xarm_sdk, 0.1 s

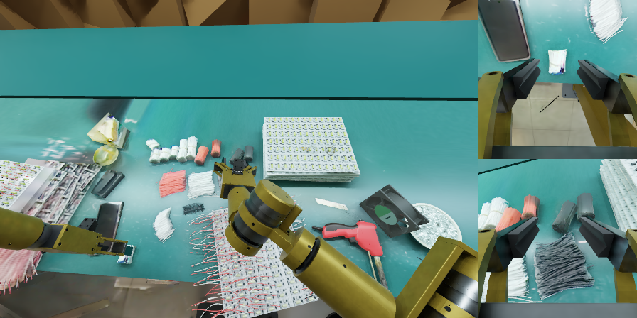R 638 2 62, 76 14 -64, 2 -98 -20, 60. L 340 301 72, 1 0 -100, 2 -100 0, 56. Camera 296 -59 626, 53 7 -84, 6 -100 -4
right.set_servo_cartesian([637.8, 2.1, 62.5, -162.9, -48.2, -12.0])
right.set_gripper_position(563)
left.set_servo_cartesian([340.3, 301.2, 72.4, -179.9, -0.6, 1.3])
left.set_gripper_position(523)

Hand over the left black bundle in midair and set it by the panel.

right.set_servo_cartesian([658.7, 6.0, 49.3, -162.7, -48.2, -12.5])
right.set_gripper_position(577)
left.set_servo_cartesian([340.5, 301.3, 72.6, -179.9, -0.6, 1.3])
left.set_gripper_position(538)
